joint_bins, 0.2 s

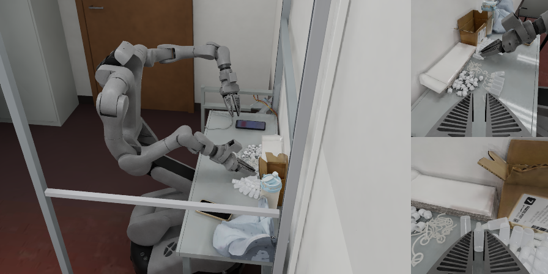R joints -90 2 -15 -124 -7 -66 4, 584 -70 27, 77 20 -60, 26 -97 1, 19. L joints 82 71 -5 -114 -34 41 -65, 480 219 174, 27 -65 -71, -92 -39 1, 23. Camera 518 -1548 1231, -9 82 -56, 99 11 0

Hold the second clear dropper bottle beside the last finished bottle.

128 129 128 128 126 128 130 43 128 128 128 128 128 128 128 49
